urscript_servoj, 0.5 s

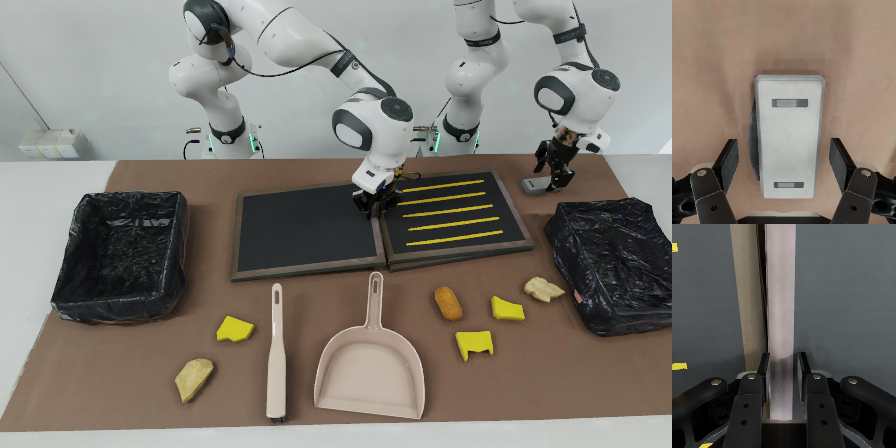R joints 34 24 15 -101 -11 122 51, 437 63 58, 2 -5 -100, 6 -100 6, 25. L joints 37 -24 -11 -164 -7 140 -61, 294 590 28, 0 0 -100, 99 14 0, 75. Camera 1092 -55 889, -60 1 -80, 2 100 0
servoj([0.5882, 0.4143, 0.2627, -1.7652, -0.1965, 2.1293, 0.8887]) # right
rq_move(182) # right
servoj([0.6476, -0.4190, -0.1919, -2.8596, -0.1291, 2.4518, -1.0715]) # left
rq_move(35) # left

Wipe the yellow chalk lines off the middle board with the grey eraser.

servoj([0.5216, 0.3120, 0.2639, -1.9216, -0.1702, 2.1641, 0.8070]) # right
rq_move(254) # right
servoj([0.6496, -0.3732, -0.1880, -2.8514, -0.1374, 2.4876, -1.0675]) # left
rq_move(68) # left
